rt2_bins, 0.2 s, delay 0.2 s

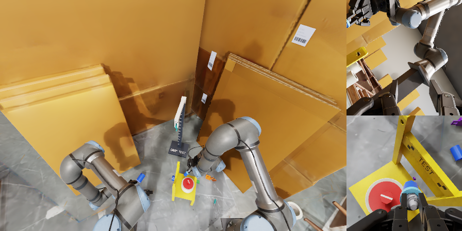R 431 -97 414, -21 48 -85, 74 65 18, 17. L 261 203 415, -9 -92 39, -47 38 79, 44. Camera -73 52 1576, 70 -1 -72, 0 -100 2

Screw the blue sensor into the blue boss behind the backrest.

0 119 169 128 127 154 114 255 137 135 105 99 164 148 127
